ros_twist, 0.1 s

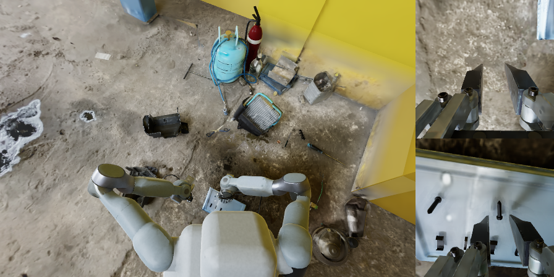R 261 -32 57, -18 4 -98, -23 -97 1, 23. L 258 197 173, 0 1 -100, -44 -90 -1, 23. Camera 53 53 1548, 40 2 -92, 2 -100 -1

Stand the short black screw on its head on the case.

right_twist: {linear: {x: -0.011, y: 0.000, z: 0.005}, angular: {x: 0.18, y: 0.64, z: 0.01}}
right_gripper: {position: 0.023}
left_twist: {linear: {x: 0.000, y: 0.000, z: 0.000}, angular: {x: 0.00, y: 0.00, z: 0.00}}
left_gripper: {position: 0.023}
